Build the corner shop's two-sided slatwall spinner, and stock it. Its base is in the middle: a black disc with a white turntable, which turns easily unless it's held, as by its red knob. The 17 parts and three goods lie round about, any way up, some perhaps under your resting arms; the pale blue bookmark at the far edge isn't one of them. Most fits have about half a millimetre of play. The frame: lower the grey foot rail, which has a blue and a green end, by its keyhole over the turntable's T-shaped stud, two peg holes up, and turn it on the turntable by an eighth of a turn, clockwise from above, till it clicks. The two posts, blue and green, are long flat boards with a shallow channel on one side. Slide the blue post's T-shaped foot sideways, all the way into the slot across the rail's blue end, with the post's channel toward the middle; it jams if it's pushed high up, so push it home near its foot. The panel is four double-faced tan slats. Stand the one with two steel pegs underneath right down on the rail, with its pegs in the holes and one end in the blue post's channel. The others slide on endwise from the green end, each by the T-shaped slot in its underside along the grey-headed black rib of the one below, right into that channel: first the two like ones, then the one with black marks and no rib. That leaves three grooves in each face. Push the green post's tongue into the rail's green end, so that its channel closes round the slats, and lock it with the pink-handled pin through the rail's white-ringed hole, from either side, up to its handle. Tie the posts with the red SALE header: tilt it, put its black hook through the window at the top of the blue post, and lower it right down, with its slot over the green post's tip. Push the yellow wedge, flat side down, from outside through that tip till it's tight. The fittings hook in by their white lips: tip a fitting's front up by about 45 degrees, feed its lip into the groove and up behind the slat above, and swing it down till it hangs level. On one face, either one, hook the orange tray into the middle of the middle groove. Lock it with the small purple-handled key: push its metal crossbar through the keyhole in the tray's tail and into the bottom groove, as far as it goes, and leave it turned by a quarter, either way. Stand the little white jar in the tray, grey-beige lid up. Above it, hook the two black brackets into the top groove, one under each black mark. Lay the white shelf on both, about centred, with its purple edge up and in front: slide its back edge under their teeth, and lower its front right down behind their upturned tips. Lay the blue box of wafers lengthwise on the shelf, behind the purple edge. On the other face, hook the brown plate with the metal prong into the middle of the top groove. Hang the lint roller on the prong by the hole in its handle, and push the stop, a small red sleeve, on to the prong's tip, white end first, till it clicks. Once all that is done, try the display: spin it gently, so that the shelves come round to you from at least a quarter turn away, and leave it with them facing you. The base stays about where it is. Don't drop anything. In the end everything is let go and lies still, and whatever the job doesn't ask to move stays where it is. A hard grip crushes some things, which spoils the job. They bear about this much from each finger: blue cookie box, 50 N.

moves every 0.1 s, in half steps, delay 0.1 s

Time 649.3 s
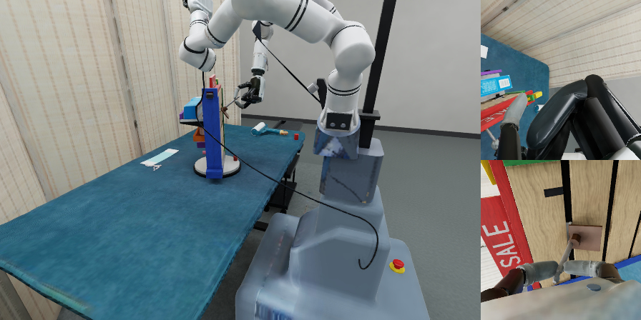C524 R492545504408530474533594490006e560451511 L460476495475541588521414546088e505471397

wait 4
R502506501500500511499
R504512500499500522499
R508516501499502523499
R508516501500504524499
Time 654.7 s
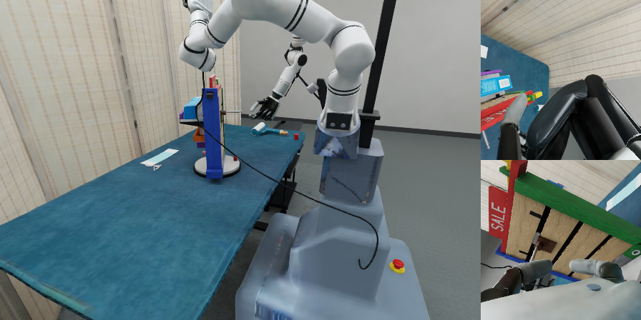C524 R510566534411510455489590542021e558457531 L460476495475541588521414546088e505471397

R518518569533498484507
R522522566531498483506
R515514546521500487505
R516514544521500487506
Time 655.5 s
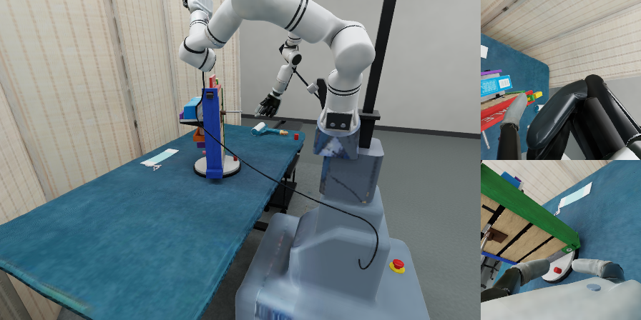C524 R517572557417543464504569572027e553460518 L460476495475541588521414546088e505471397

R522520555520500485505
R522520555518502484507
R526524561519502482507
R528526562519502480505
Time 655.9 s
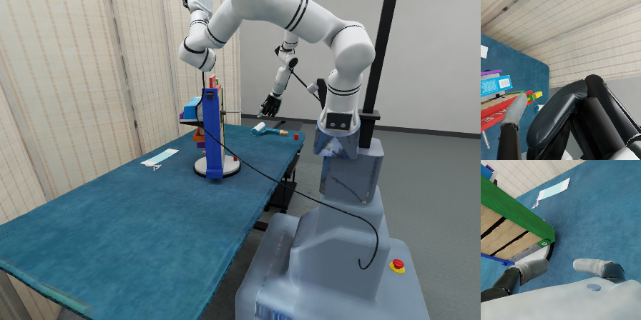C524 R521577568423557471512558581031e549465516 L460476495475541588521414546088e505471397

R528526562517502481507
R528526562517500481507
R529528565515500480505
R519518541510500487500
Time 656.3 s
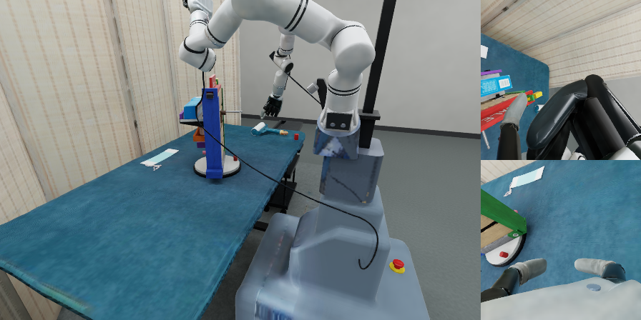C524 R527582580432570479519545587034e545472517 L460476495475541588521414546088e505471397

R520518539507502488507
R525524552509502484507
R531526564512502481505
R519518541507500488500
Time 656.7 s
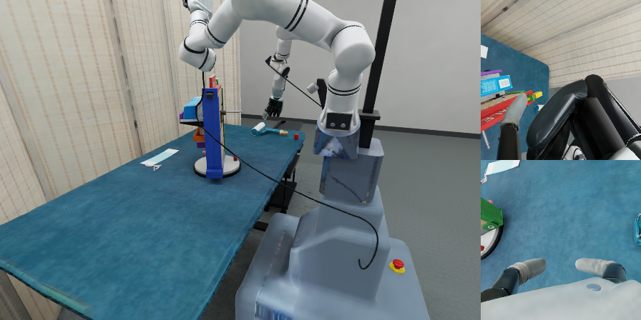C524 R531586590439578485524537590037e544476523 L460476495475541588521414546088e505471397

R518520538505500489505
R524524552506500485505
R532526562507502483500
R520518539505502489500
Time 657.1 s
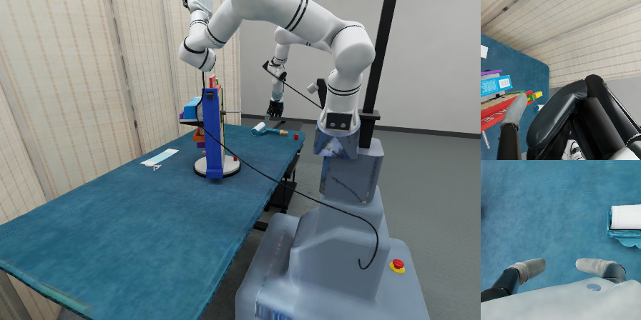C524 R536591600448584488527530592037e545481531 L460476495475541588521414546088e505471397

R520518539504502491500
R524524552503500488500
R534528563504502485500
R520516539504502491500
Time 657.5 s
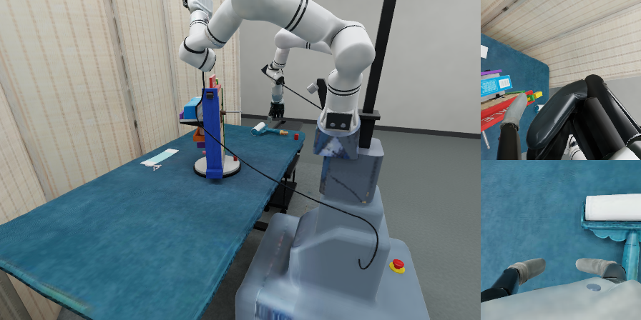C524 R541596610456589490529525592037e547485541 L460476495475541588521414546088e505471397

R519518537501500492500
R527528549500498489500
R534528558502502490500
R523520538501502492500
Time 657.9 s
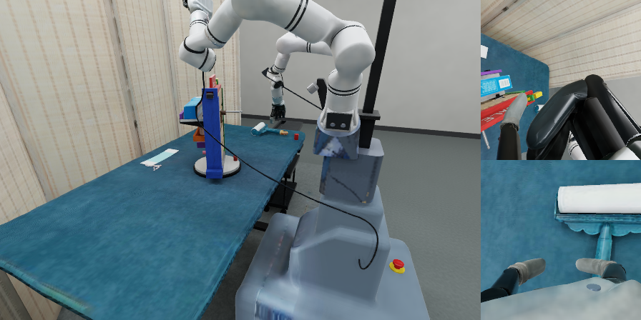C524 R545600619463592491530521593037e551491549 L460476495475541588521414546088e505471397

R516516529
R517518527501500498500
R520516528502500496500
R515514522
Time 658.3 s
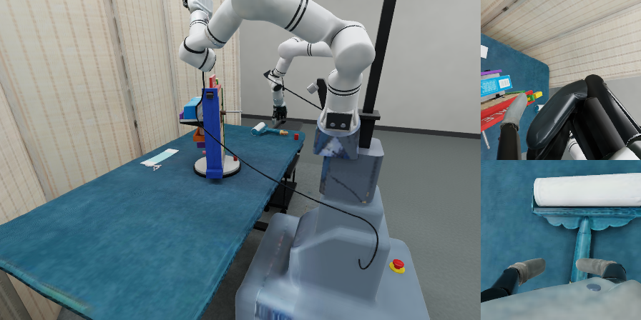C524 R549603626465593492531520593037e555497554 L460476495475541588521414546088e505471397

R510510517499502497500
R512510514
R508508512501502498500
R509508510
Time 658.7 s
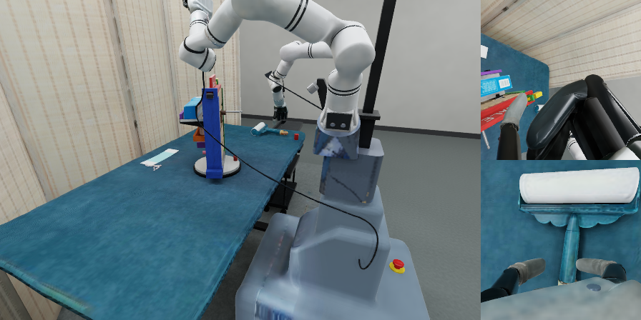C524 R551605629467594492532519593037e558500557 L460476495475541588521414546088e505471397

R506508511
R510508511
R508506506
R504502502
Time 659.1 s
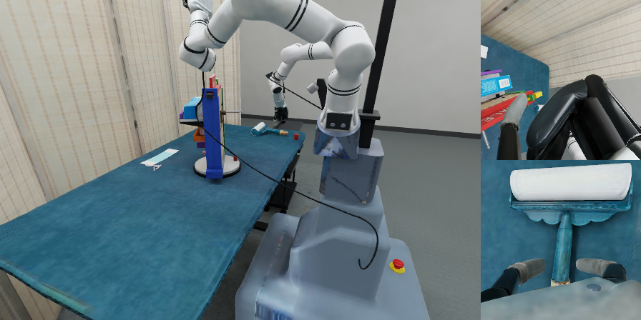C524 R552606631468594492532519593037e559502559 L460476495475541588521414546088e505471397

hold
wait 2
R494518499
R490532498
R492536494
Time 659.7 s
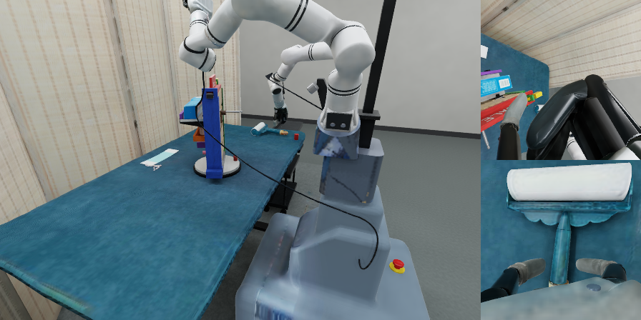C524 R551608632468594492532519593038e560505559 L460476495475541588521414546088e505471397

R494526498
R496516498
R496514498
R498514499
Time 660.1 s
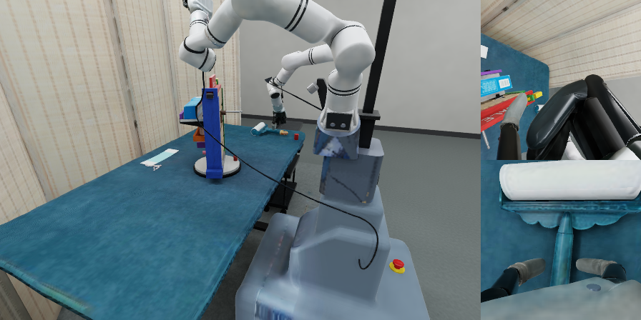C524 R550613631468594492532519593038e561511558 L460476495475541588521414546088e505471397

R499516497
R499512497
R499512497
R498512499
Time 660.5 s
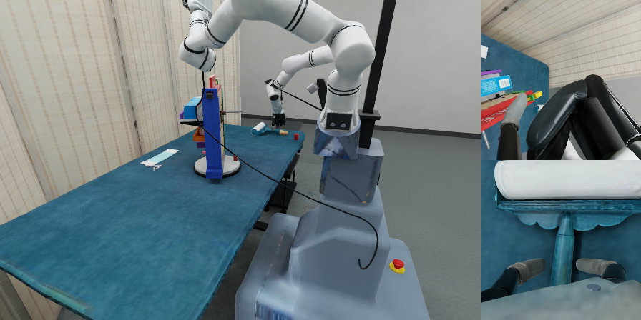C524 R549616631468594492532519593038e562514558 L460476495475541588521414546088e505471397

R499510497
R501506498501500498460
R502502501501500498460
R502502501500500500482
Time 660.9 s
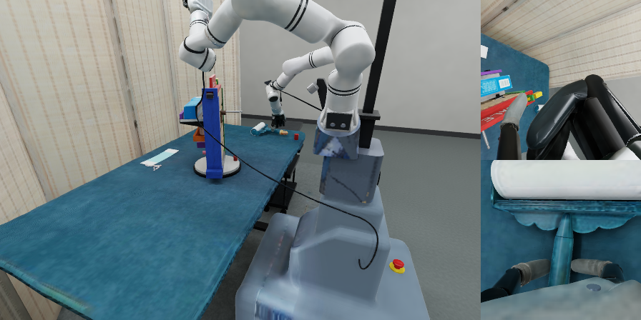C524 R549617631468595492532518593024e562516558 L460476495475541588521414546088e505471397

R503502499500500500482
R503502499500500500482
hold
hold
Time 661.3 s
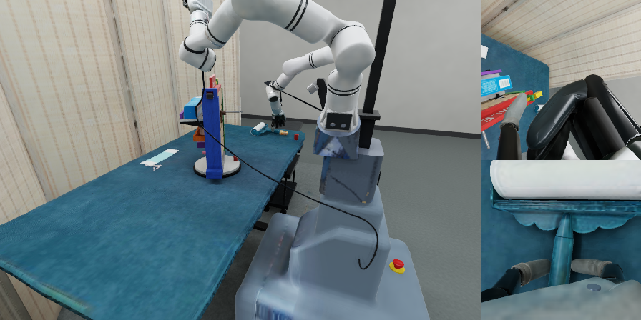C524 R549617631468594492532518593024e562515558 L460476495475541588521414546088e505471397

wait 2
R502478501
R502454501
R493438506
R489438506
R492464503
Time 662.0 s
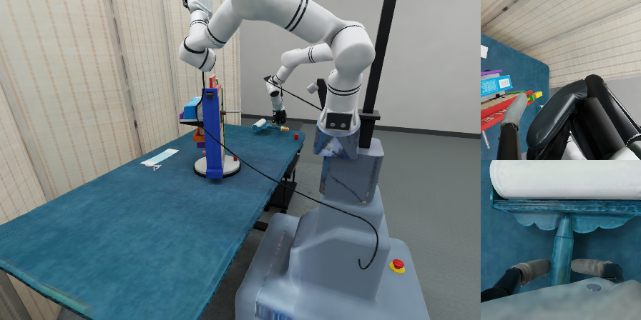C524 R550609630469595492532519593024e560507559 L460476495475541588521414546088e505471397

R494486504
R495498502
R494496504
R494494504
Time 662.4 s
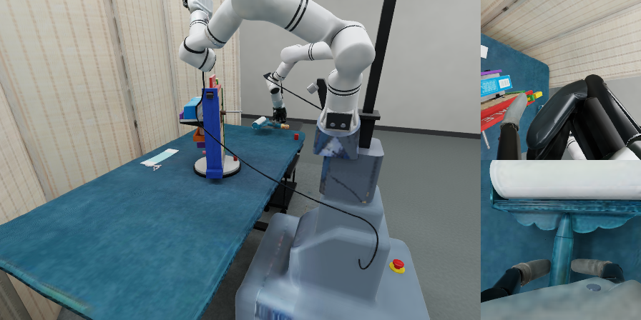C524 R550607630469595492532519593024e560503559 L460476495475541588521414546088e505471397

R494496504
R494496504
R497498503
hold
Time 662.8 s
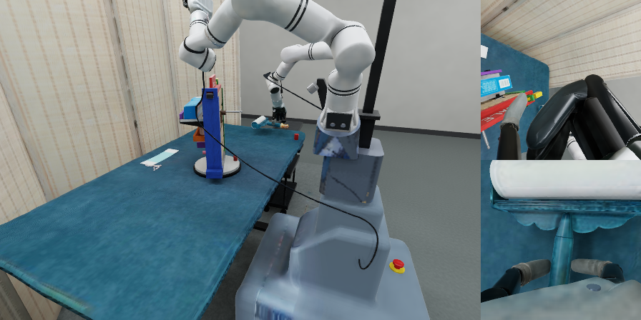C524 R549606631468595492532518593024e560502559 L460476495475541588521414546088e505471397

hold
R498476504502486490490
R499452508504474480490
R496438514506470476490
R501442513506470476490
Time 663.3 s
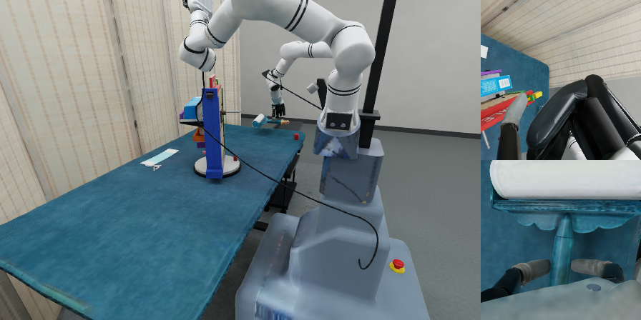C524 R549600632479597491522514597024e558498558 L460476495475541588521414546088e505471397

R505446513506470476490
R508446512505470474490
R510446513505470474490
R509448515507472475490
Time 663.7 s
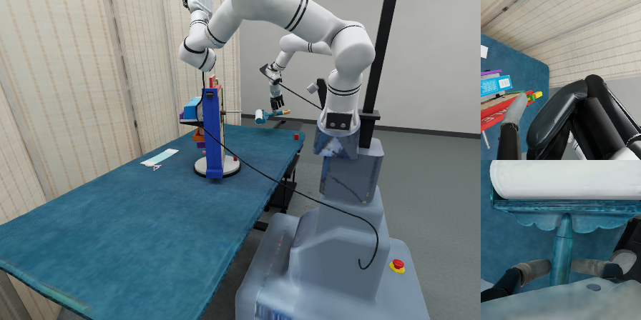C524 R550589634499600492502508600024e557490555 L460476495475541588521414546088e505471397

R513450516507472473490
R513452516507472475490
R513452516505472474490
R513454514506472472490
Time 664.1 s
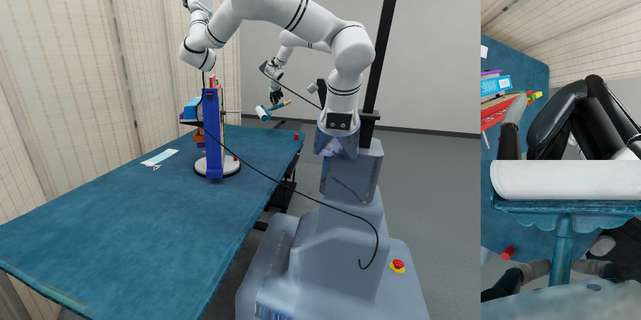C524 R553579637520598498482506598024e556484553 L460476495475541588521414546088e505471397

R511458516507472473490
R511460516507470473490
R509460515507470475490
R510462513507470475490
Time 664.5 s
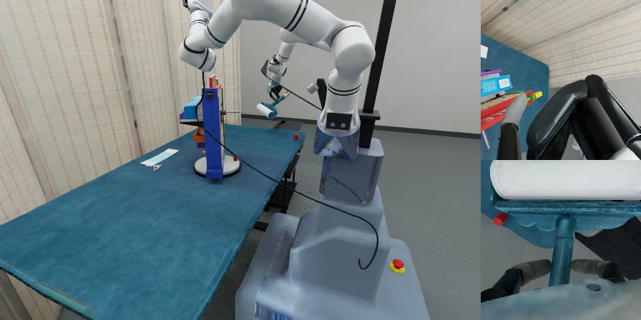C524 R555570640538592509463506593024e556479551 L460476495475541588521414546088e505471397

R506466511508470475490
R504468511508470475490
R499472508508470475490
R495476507508468477490
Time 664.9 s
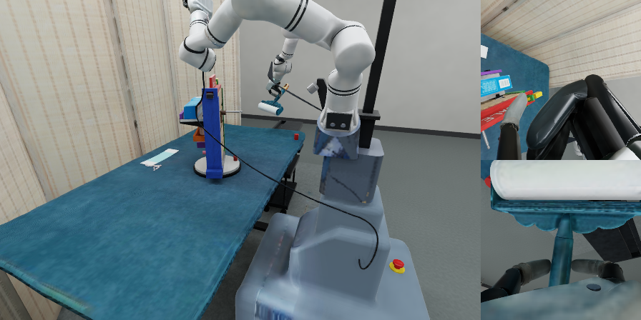C524 R556564643550583523445510583024e558475551 L460476495475541588521414546088e505471397

R491482501507468479490
R494484499507468479490
R487490494506466481490
R486492492505466483490
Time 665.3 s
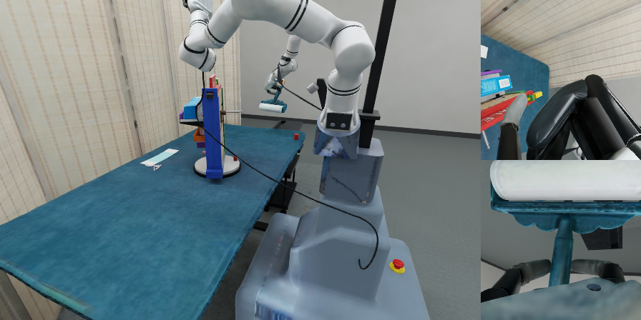C524 R554560642555573540428517568024e561472553 L460476495475541588521414546088e505471397

R482498486504466485490
R480502481504466485490
R475508472504464486490
R472510468503462488490
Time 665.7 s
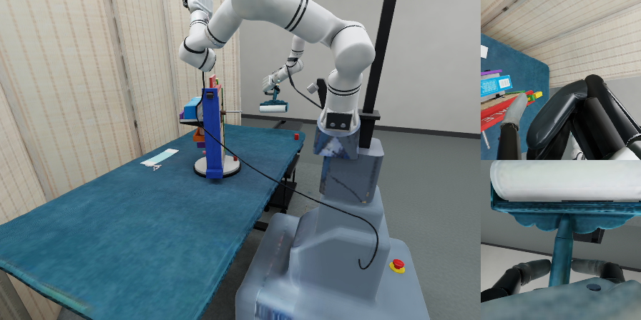C524 R549560639551566556416524548024e565470555 L460476495475541588521414546088e505471397

R469514461502462490490
R470516454501462492490
R469520445501462494490
R470520443500464496490
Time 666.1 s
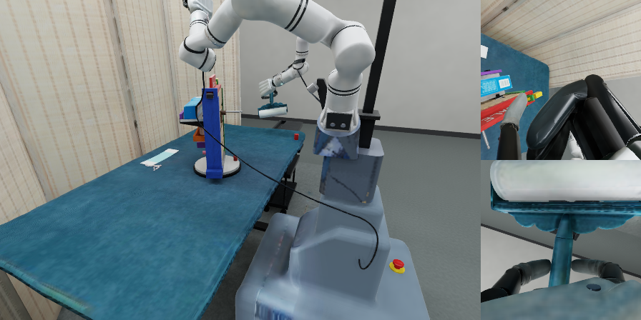C524 R542564630537562569407530523024e567471557 L460476495475541588521414546088e505471397

R479514463501478498490
R482514462501480498490
R477516447498472499490
R478518449498474499490
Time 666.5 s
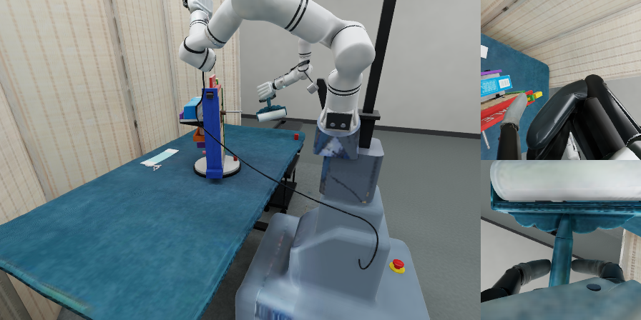C524 R537566620524561576405532504024e568473559 L460476495475541588521414546088e505471397

R481516453498478499490
R479518443498474499490
R480518441497474501490
R482516440497476501490
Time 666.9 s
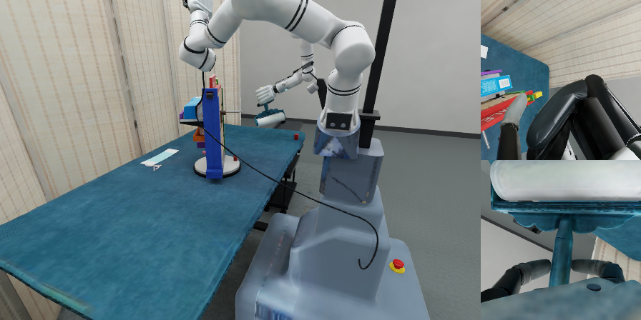C524 R532570609509562578406532486024e568476560 L460476495475541588521414546088e505471397

R481514437498476504490
R479516432497474503490
R481514433497476503490
R481512433498476506490
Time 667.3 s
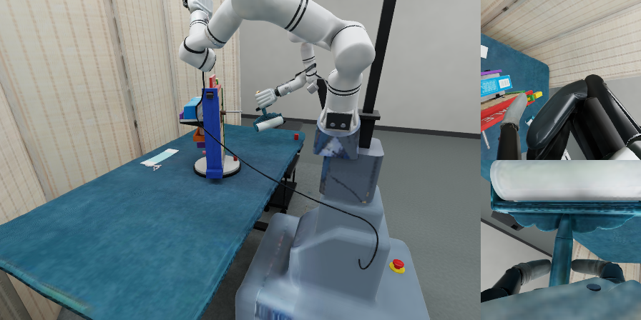C524 R528573596494563577410530468024e567480562 L460476495475541588521414546088e505471397

R482512431498476506490
R489508454497484503490
R489506454496484505490
R487506444499480506490
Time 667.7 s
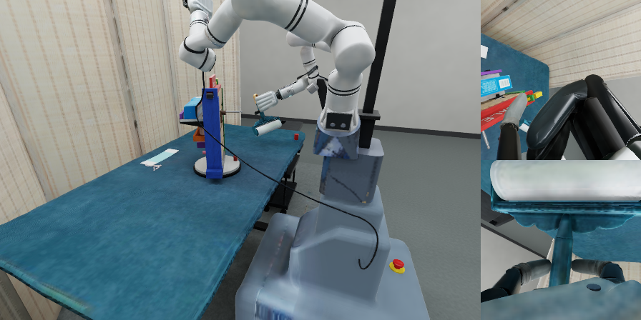C524 R525574584480564574415527455024e566484562 L460476495475541588521414546088e505471397

R484510430498476506490
R488506451496486505490
R490502452498486506490
R487502440499480508490
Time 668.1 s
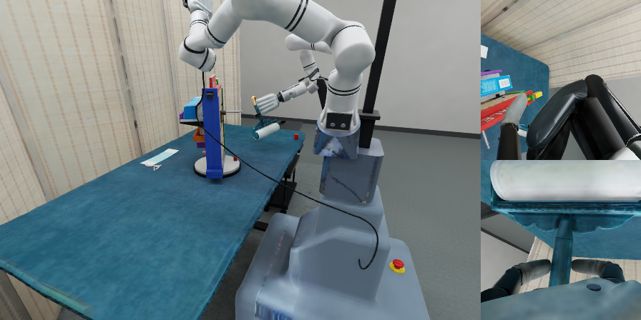C524 R522575573468563571421524443024e565488563 L460476495475541588521414546088e505471397

R487506425497476507490
R492502453498486506490
R492500453498486506490
R489500441501480509490
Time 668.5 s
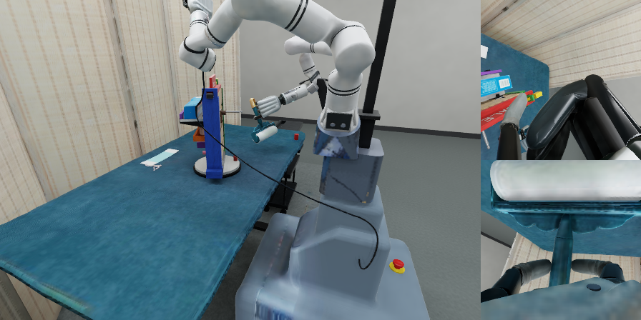C524 R520576561456562565429520433024e564493562 L460476495475541588521414546088e505471397

R487502425498476510490
R492502453497486507490
R492500453499486508490e501520503
R490498441502480512490
